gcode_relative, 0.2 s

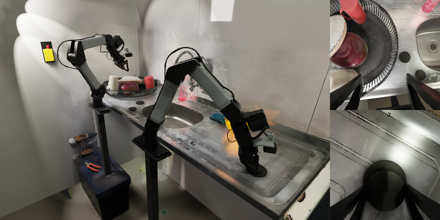R 232 -693 148, 23 -38 -90, -86 -51 0, 64. L 244 349 365, 51 -5 -86, -9 -100 0, 72. Camera -460 -996 664, 57 72 -39, 78 -62 0

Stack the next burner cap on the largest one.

T1 G91 G1 X0.2 Y0.1 Z0.4 A0.0 B0.0 C0.0 S60.2
T2 G91 G1 X0.0 Y0.0 Z0.0 A0.0 B0.0 C0.0 S72.5
